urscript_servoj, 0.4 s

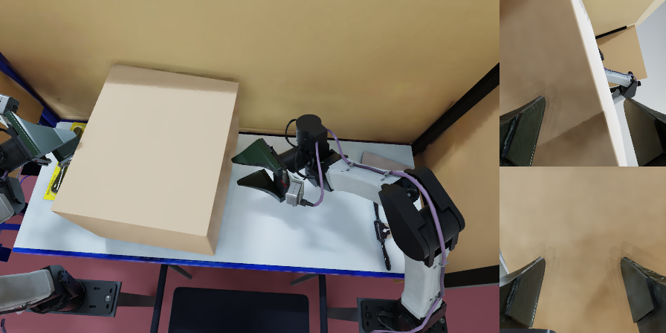R joints 35 124 72 32 -86 -94, 295 15 154, -52 85 -3, 21 16 96, 87. L joints 28 80 31 64 78 -83, 307 367 256, 64 -77 5, -30 -19 93, 87. Camera 1 -5 860, 40 0 -91, 6 -100 3
servoj([0.6155, 2.1594, 1.2555, 0.5565, -1.4941, -1.6467]) # right
rq_move(1) # right
servoj([0.4863, 1.4043, 0.5447, 1.1126, 1.3625, -1.4526]) # left
rq_move(0) # left

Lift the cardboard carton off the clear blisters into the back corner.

servoj([0.6237, 2.1364, 1.2517, 0.6081, -1.4926, -1.6019]) # right
rq_move(0) # right
